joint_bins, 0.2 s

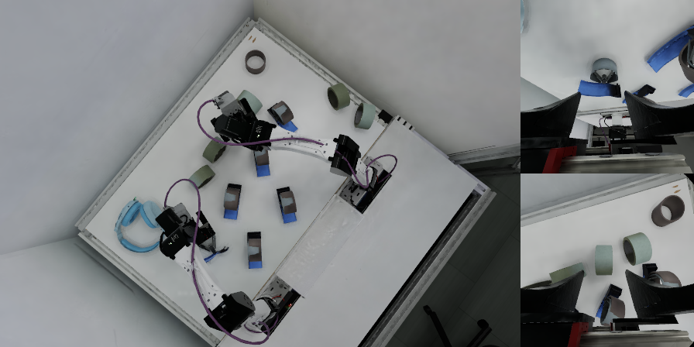R joints 21 124 112 -39 27 30, 524 -155 155, 68 -21 -70, -29 -96 1, 87. L joints -10 117 98 -70 -3 9, 359 259 100, 2 3 -100, -31 -95 -4, 89. Camera 292 -6 1184, 4 -6 -100, -78 -62 1

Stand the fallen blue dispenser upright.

128 128 128 128 128 128 240 128 132 130 126 128 129 249
